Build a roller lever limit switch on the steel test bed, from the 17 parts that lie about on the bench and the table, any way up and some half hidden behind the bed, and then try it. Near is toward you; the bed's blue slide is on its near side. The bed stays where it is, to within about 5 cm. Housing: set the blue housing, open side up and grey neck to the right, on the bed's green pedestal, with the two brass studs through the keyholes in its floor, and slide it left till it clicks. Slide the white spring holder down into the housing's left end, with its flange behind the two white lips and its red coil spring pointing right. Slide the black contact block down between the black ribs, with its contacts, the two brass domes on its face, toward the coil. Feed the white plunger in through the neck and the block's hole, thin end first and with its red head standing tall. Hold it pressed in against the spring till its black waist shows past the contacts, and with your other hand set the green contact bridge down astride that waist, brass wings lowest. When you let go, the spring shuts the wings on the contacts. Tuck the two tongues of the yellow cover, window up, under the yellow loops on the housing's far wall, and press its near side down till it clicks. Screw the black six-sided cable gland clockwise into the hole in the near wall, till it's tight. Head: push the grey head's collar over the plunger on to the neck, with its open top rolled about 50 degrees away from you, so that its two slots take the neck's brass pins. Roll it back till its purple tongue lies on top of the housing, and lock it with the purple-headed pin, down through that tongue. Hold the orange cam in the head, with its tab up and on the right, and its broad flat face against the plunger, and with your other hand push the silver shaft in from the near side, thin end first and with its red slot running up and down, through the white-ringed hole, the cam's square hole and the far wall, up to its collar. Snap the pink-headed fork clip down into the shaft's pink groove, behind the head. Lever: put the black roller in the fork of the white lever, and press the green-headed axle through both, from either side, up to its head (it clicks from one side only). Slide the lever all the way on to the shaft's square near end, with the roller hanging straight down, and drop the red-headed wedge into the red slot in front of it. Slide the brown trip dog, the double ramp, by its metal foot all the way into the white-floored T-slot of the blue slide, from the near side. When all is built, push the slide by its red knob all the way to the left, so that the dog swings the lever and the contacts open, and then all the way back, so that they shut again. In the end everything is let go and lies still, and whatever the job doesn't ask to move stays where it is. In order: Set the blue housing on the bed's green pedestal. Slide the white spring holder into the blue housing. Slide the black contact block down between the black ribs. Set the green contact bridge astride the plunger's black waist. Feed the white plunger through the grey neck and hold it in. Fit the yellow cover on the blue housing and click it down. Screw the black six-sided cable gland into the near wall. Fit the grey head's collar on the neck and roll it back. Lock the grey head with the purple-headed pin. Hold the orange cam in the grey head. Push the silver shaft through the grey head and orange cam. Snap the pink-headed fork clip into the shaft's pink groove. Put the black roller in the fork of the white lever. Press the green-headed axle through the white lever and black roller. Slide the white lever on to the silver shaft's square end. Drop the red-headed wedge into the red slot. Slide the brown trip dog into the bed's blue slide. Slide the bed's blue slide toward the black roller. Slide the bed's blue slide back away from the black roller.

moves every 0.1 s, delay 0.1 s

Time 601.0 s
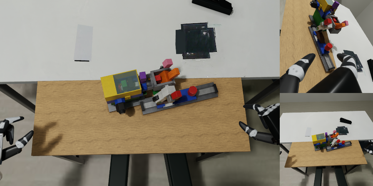C573 R576708295418541539517451586042e620725202 L426698285585501553456445571038e379690188

R484509523493495488500
R486507519495496490500
R486502522497496491500
R482509524494495488500
R484507521495496490500
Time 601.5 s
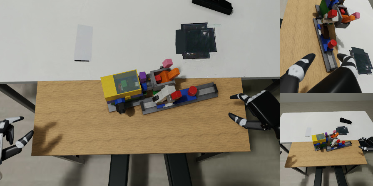C573 R569716303424559527503462592042e623721215 L426698285585501553456445571038e379690188

R484501523497496491500
R481509525494495489500
R483507520495495491500
R482503523496496492500
R479510524494495489500
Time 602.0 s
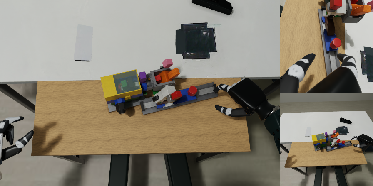C573 R562722311432572513491473596042e621717230 L426698285585501553456445571038e379690188

R481507519495496492500
R479504520496495492500
R480511519494495490500
R481509516495495492500
R482504511498496495500
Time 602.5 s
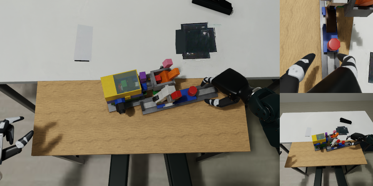C573 R554732319446584497480490597042e614712246 L426698285585501553456445571038e379690188

R485507507499498496500
R487510503498498497500
R489510502498498497500
R493507502
R494505501
